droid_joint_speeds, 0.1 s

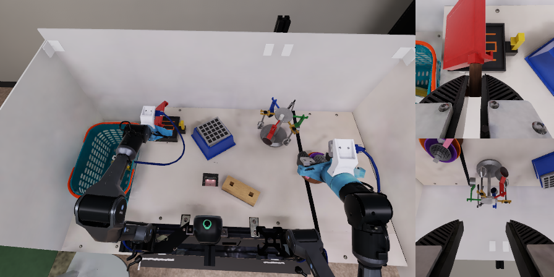R joints 3 41 -67 -4 70 3, 208 -285 483, 78 -2 -63, 1 100 -2, 63. L joints -4 85 -62 2 39 -4, 391 272 295, 55 -1 -83, -1 -100 0, 16. Camera -89 29 1077, 50 3 -86, 4 -100 -1

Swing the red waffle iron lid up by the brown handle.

[0.00, 0.00, 0.00, 0.00, 0.00, 0.00, 0.33, 0.35, 0.00, -0.11, -0.30, 0.12, 0.51, 0.87]
